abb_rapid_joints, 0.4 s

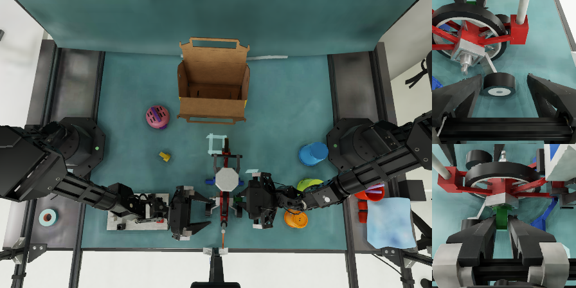R joints 34 10 41 95 -22 -69, -165 -79 52, 1 67 -75, 100 -2 -1, 11. L joints -37 25 36 -51 -39 25, -204 29 31, -4 -86 -51, -100 4 1, 54. Camera -152 -1 784, 21 0 -98, 0 -100 0
T_ROB_R: MoveAbsJ [34.0,10.2,41.0,95.4,-22.0,-68.7], vmax, fine, tool0;
T_ROB_R: g_MoveTo 11.3;
T_ROB_L: MoveAbsJ [-36.6,25.3,36.4,-51.2,-38.7,24.6], vmax, fine, tool0;
T_ROB_L: g_MoveTo 54.1;

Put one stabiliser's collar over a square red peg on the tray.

T_ROB_R: g_MoveTo 0.0;
T_ROB_L: MoveAbsJ [-36.0,26.1,36.4,-50.7,-38.1,24.5], vmax, fine, tool0;
T_ROB_L: g_MoveTo 11.7;
